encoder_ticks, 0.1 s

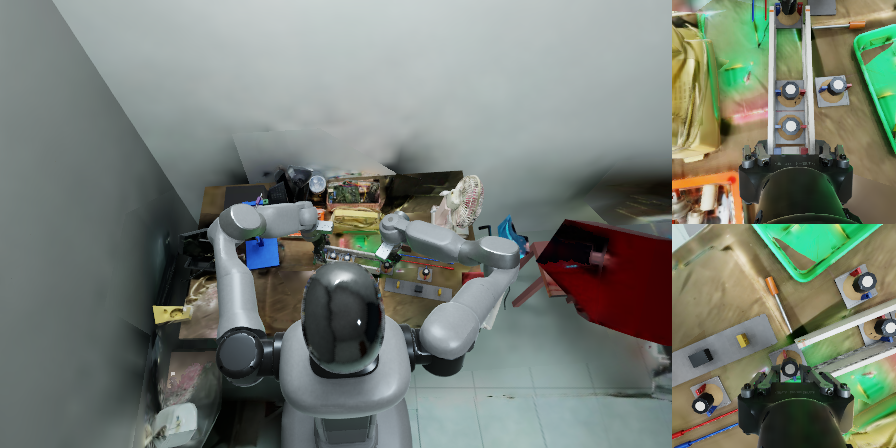R joints -3 49 -66 87 -22 2 -67, 437 -200 37, 0 0 -100, 61 79 0, 28. L joints 161 77 -71 -63 -55 9 39, 502 30 26, -7 -26 -96, -96 27 0, 65. Camera -193 9 1502, 49 -1 -87, -6 -100 -2
2013,2610,1297,3042,1801,2070,1285,28,3885,2926,1243,1329,1417,2151,2492,65

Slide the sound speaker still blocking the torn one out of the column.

2013,2556,1294,3065,1793,2097,1300,0,3885,2926,1243,1329,1417,2151,2492,24
